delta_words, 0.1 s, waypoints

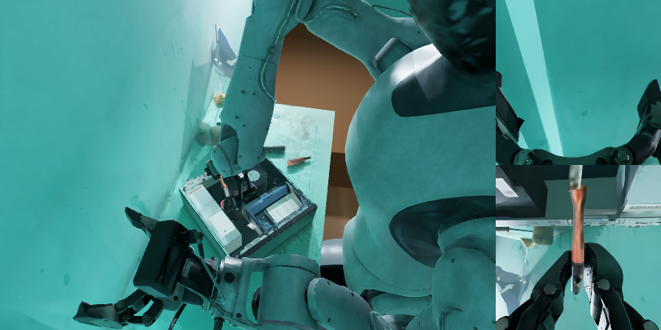R -88 712 546, -26 84 47, -85 3 -53, 11. L -185 378 148, -97 -17 16, 16 0 99, 121. Camera 857, 0 79 62, 100 0 0

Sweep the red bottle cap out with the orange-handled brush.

R left 1 down 1 away 4 tipaway 0 close 11 L right 1 tipleft 1
